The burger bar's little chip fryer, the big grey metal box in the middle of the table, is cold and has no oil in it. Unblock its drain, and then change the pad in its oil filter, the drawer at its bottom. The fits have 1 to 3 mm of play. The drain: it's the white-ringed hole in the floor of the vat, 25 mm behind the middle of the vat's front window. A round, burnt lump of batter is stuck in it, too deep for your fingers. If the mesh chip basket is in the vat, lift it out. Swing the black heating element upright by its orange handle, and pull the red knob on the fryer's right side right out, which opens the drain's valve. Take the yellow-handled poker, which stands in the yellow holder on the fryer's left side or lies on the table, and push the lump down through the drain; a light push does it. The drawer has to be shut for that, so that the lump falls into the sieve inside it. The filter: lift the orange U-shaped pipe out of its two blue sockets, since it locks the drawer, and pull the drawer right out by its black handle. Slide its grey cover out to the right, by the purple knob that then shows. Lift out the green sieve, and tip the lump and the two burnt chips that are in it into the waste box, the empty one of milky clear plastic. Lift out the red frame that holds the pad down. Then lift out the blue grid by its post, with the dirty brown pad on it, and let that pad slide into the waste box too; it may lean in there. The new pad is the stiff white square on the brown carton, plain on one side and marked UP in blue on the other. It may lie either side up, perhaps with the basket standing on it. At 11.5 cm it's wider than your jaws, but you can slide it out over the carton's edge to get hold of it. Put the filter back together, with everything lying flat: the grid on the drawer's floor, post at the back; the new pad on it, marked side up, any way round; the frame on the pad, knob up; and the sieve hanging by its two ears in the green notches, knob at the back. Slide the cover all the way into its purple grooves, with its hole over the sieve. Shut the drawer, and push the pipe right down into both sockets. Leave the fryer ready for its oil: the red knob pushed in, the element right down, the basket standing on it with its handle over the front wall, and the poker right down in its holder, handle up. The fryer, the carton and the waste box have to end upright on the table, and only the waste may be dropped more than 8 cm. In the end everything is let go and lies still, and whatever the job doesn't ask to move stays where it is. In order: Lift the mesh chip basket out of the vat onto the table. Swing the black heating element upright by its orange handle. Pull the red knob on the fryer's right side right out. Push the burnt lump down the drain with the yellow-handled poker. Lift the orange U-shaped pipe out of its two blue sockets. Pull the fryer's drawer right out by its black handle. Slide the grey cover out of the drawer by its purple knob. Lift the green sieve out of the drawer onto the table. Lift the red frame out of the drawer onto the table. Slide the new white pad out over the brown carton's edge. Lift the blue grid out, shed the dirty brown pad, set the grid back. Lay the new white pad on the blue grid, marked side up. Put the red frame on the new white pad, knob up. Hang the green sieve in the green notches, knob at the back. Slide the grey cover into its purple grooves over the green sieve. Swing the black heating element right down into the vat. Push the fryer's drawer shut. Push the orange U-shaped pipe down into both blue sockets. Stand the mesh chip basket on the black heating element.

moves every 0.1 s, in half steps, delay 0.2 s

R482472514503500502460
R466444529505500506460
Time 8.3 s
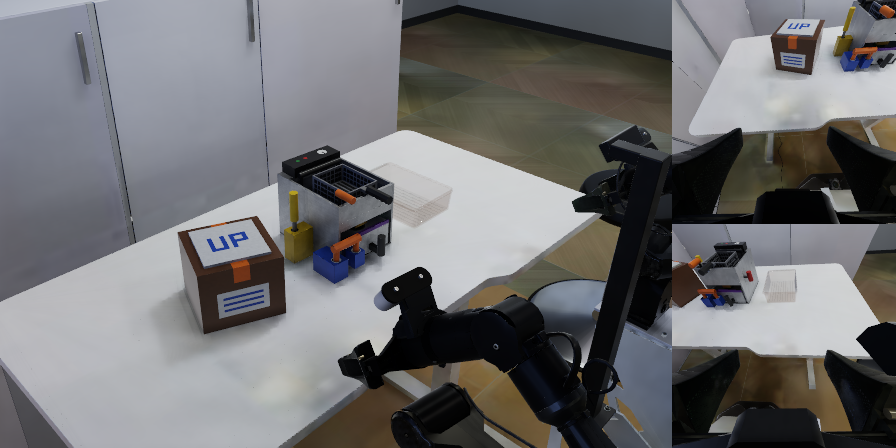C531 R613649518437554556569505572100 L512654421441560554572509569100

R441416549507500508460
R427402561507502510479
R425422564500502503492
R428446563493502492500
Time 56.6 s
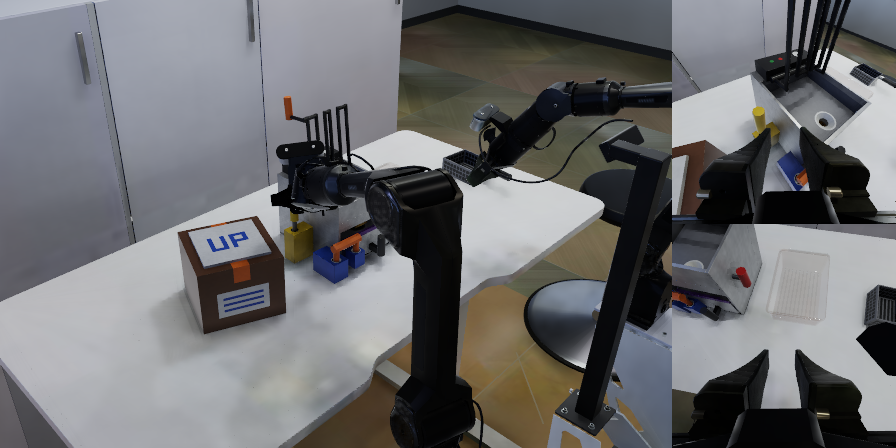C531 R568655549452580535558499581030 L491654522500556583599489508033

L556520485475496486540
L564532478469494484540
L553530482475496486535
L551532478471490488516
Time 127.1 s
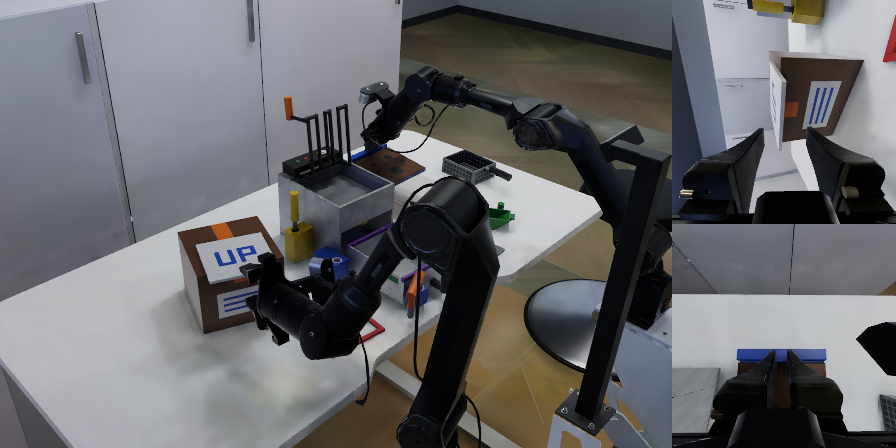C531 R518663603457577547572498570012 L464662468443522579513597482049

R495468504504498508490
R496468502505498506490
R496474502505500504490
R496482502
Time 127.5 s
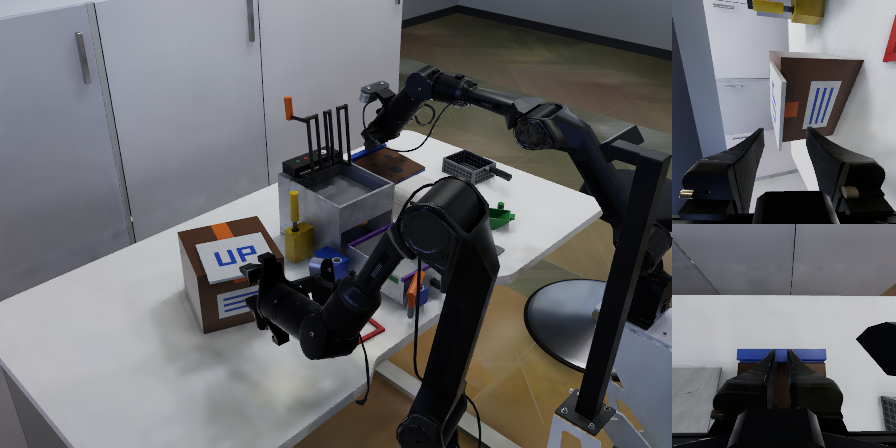C531 R518662603455577546571499570012 L464662468443522579513597482049

R497494500
R501504498
R502510497
R502510497
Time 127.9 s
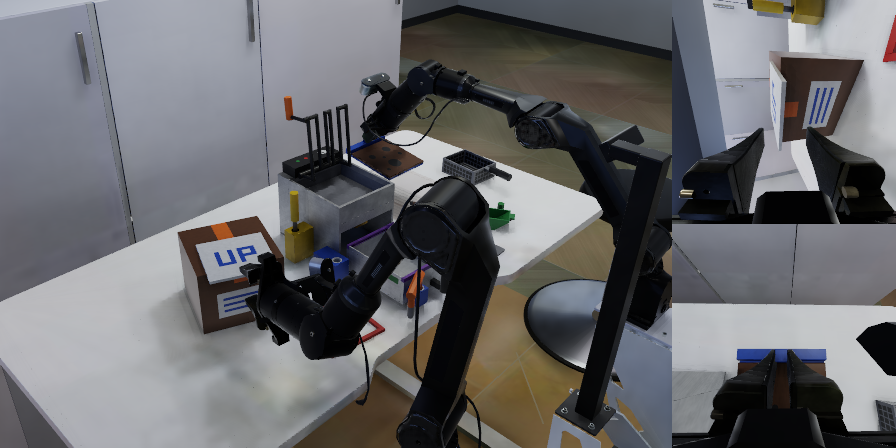C531 R517658603453574548571499571012 L464662468443522579513597482049

R502510497
R501508496
R501508496
R500506497
R498504499
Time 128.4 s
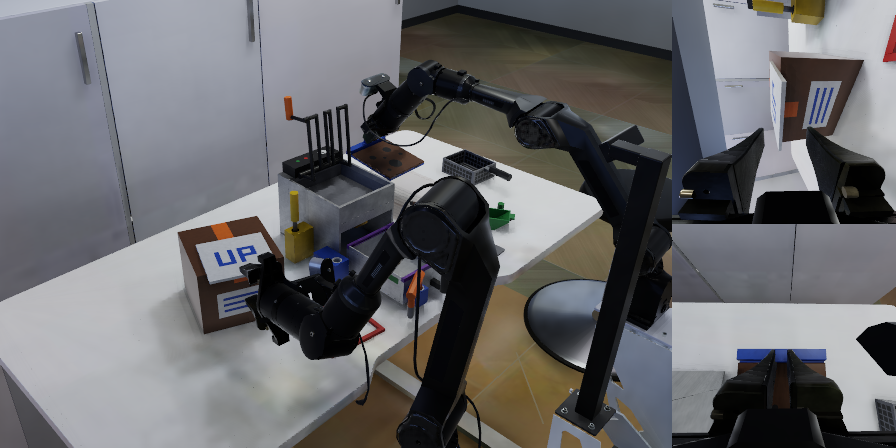C531 R517658603454575548571499570012 L464662468443522579513597482049

hold
hold
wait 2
R482496517507498510490 L494500515506500505481
R466492532517498518490 L489502532513500510481
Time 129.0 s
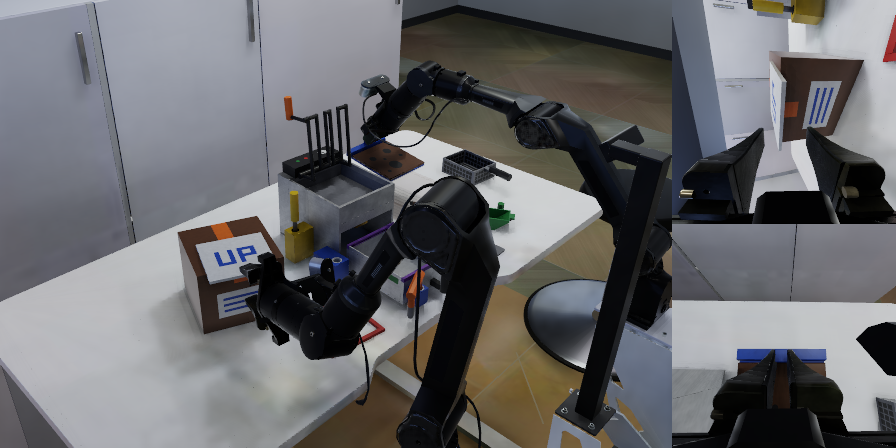C531 R517659603454575547571499570012 L464662468443522579513597482049

R460486537525500526490 L486500539513500510489
R464482535530500533490 L483498540511500508500
R484476515532500534490 L485498534508500506500
R500460500534498535490 L487500530505500504500
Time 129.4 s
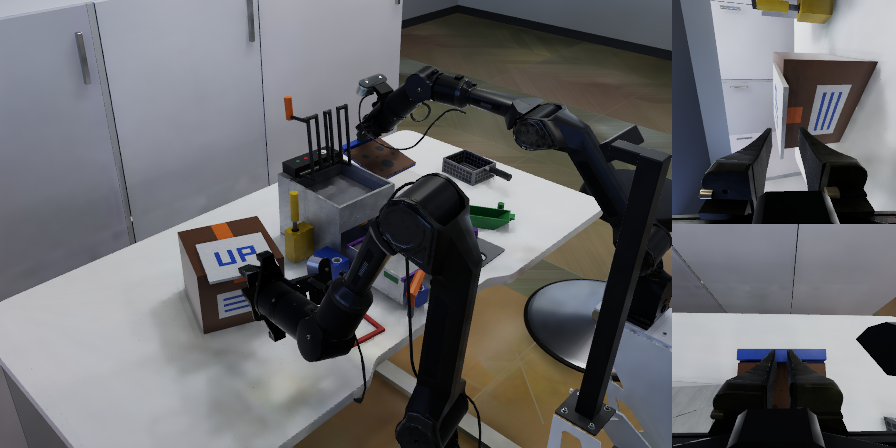C531 R513659607448567553571499571012 L463662472443517580510599487031

R506450492529498532490 L493502520
R504448491525498526490 L496504509
R500460493517498518490 L498506503
R498472496509498512490 L499506502
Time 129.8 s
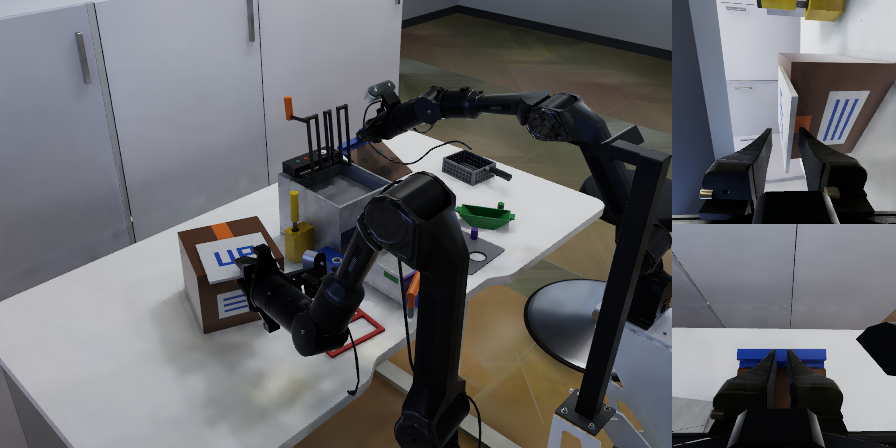C531 R514658607440551562571499570012 L461661476443513581508599490031

R497480498505498506490 L499506502
R498484499 L499506502
R501488498 L500504503500498500469
R500488497 L500502503500498500469
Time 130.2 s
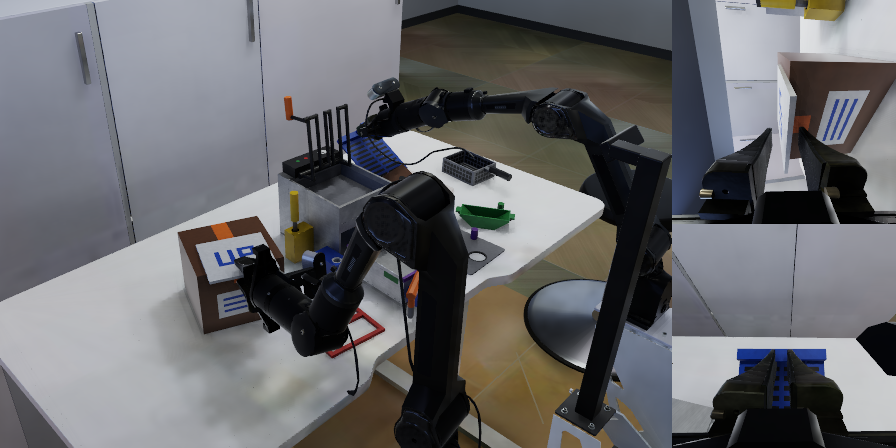C531 R514655607437545564571499570012 L460661476443514581508599489031

R500490500 L499500502500500500483
R500494500 L500504500498500499495
L502514497495500496500
L504514498
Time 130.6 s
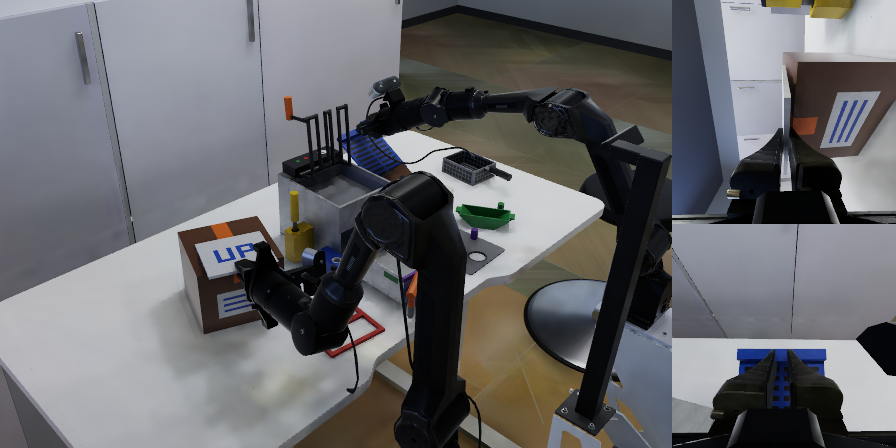C531 R513654607436543564571500571012 L460659477442510581506599492005

L502514497
R493494510 L502514497
R484486518502500501490 L502512497
R476482525 L503512500
R476490529 L503512500
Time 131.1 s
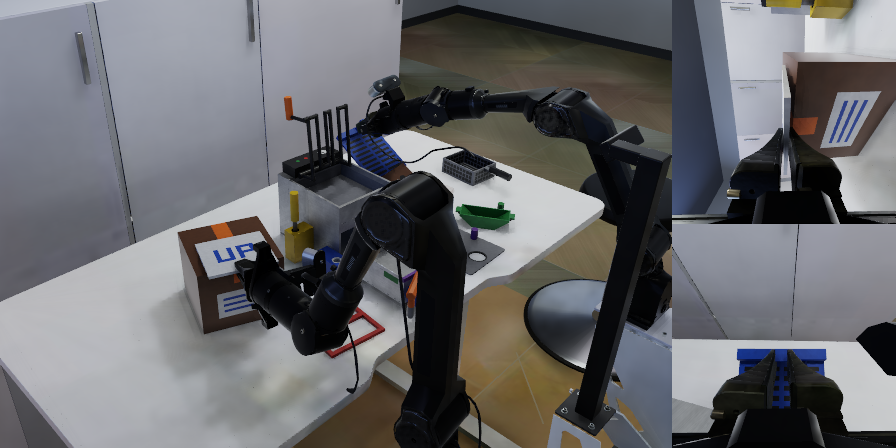C531 R513652607436542564570499571012 L460659477442510581506599491005

R484504525 L501496498
R491512518497502498490 L501482498
R496516515 L501476498
R496516512 L501472498
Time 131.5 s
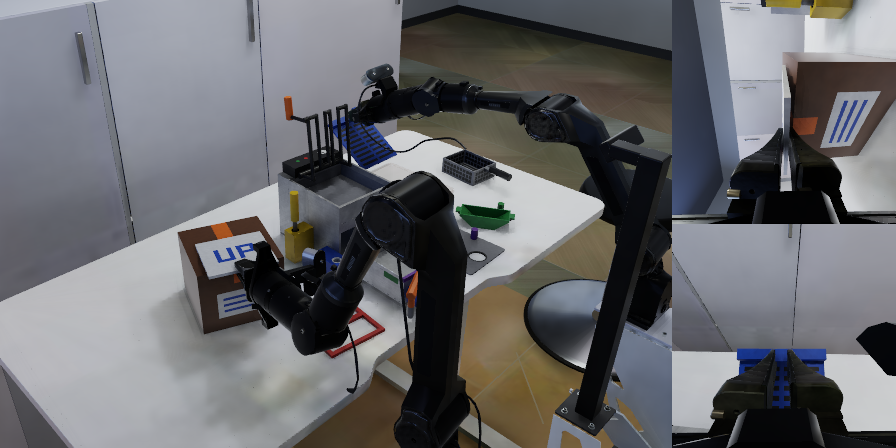C531 R508647610435540564570500571012 L460659477442511581506599491005

R499516512 L500472500
R500516510 L499472502
R501516508 L497468500
R502516507 L497464500
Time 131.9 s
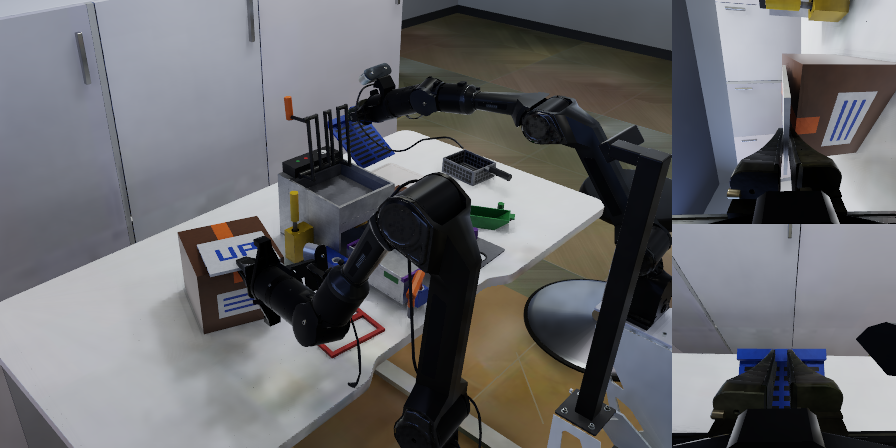C531 R507647611435539565570500571012 L461658477443515581508599488005

R502516507 L497460500506500502496
R502518507 L496462502508500503496
R504514505 L498464503509500504496
R503510502 L495466504510500507496
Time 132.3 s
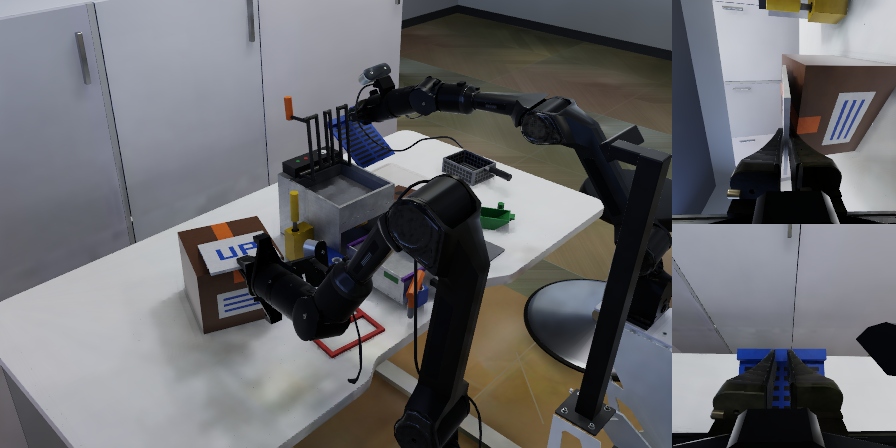C531 R507648612435540565570500571012 L461657476443517580510598486005

L495466504510500507496
L496466505510500507496
L495466504510500507496
L498468503508500506496
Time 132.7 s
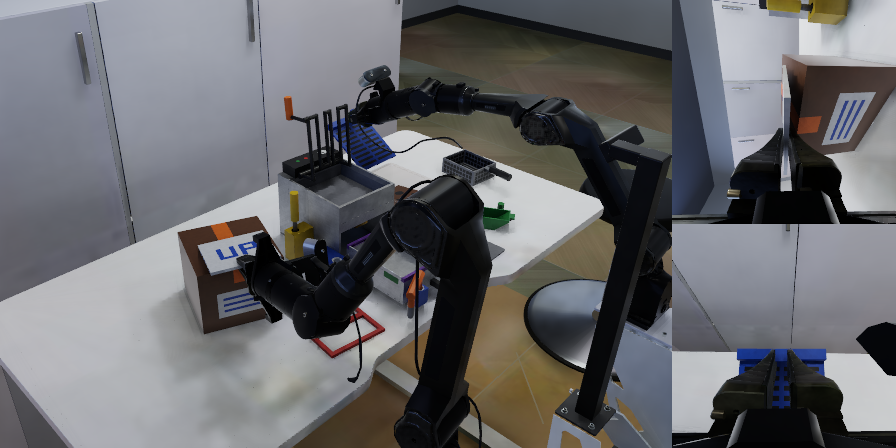C531 R508649612436541565571500571012 L461657476443518580511598486005

L498470503508500506496
L498474503507500508496
L498480503505500506496
L499486502
L499490502
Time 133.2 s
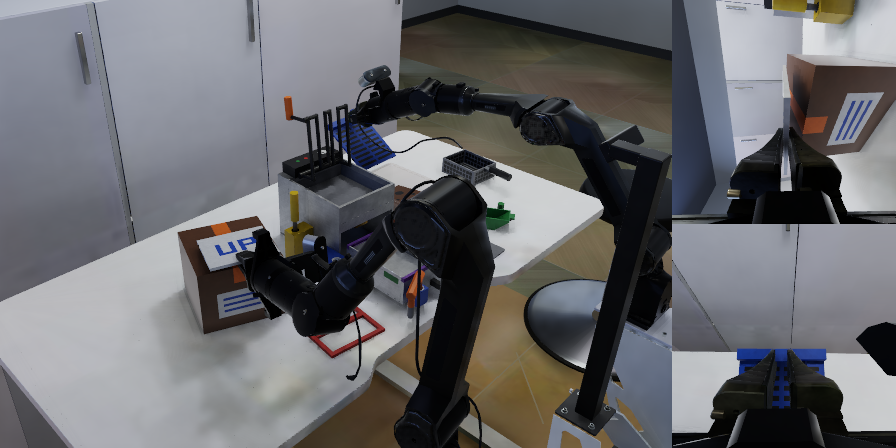C531 R508649612436541565571500571012 L461655477443516580510599487005

L500494500
hold
hold
hold
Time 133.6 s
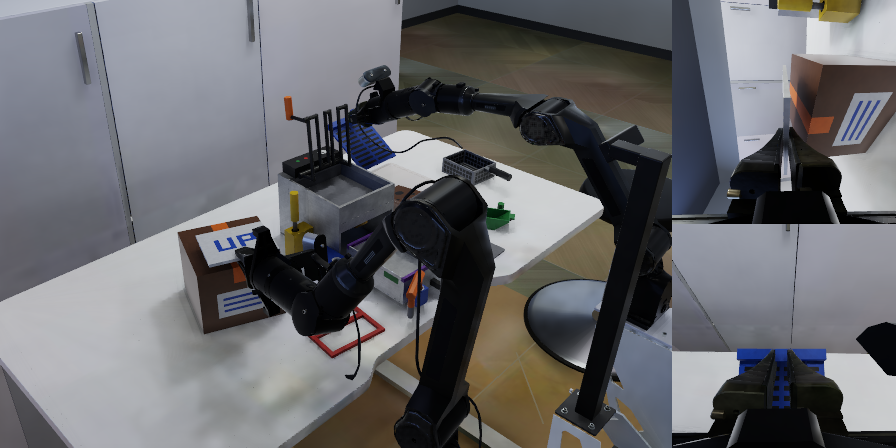C531 R508649612436541565571500571012 L461653477443514581508599489005

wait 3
R505478484493500492490 L525492516502506501496
R512458467486498485490 L550486533505510504496
R514452465486496485490 L552486534504510505496
R517450443491492488490 L562490531502512504496
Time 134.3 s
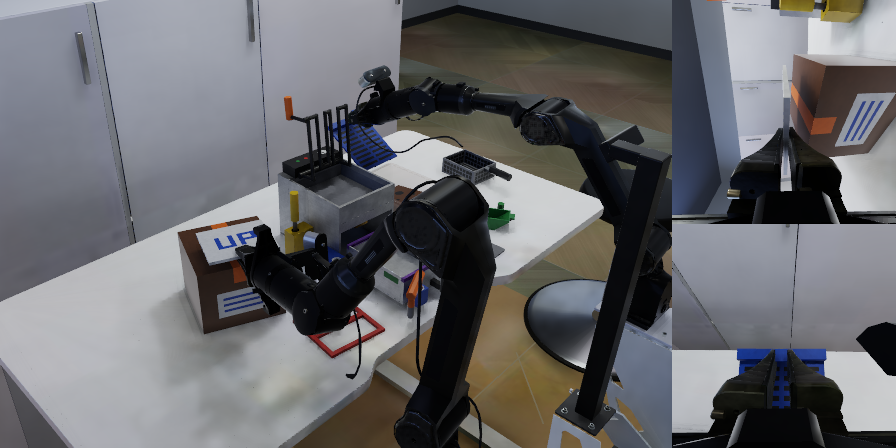C531 R509649612437544564571500570012 L462652478443512581507599490005

R521458428494490491490 L567492527503512502496
R526466415496490492490 L576492529503512502496
R519478434498492493490 L556498522502510501496
R522486434498492493490 L558496516502510501496
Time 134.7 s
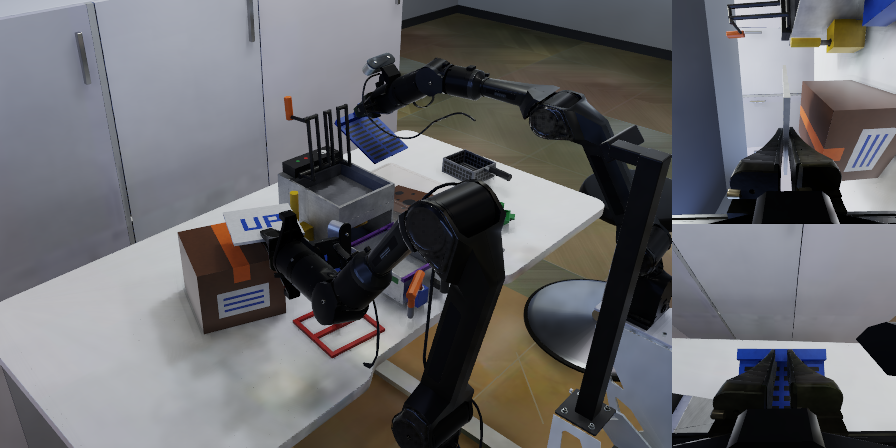C531 R513643604439552559569499572012 L472648484449507586502600493005

R528490429498490493490 L566496515502512501496
R538490419496490492490 L581494518503514502496
R527486438498492496490 L560498513502510501496
R517486433498490496490 L561498508502510501496
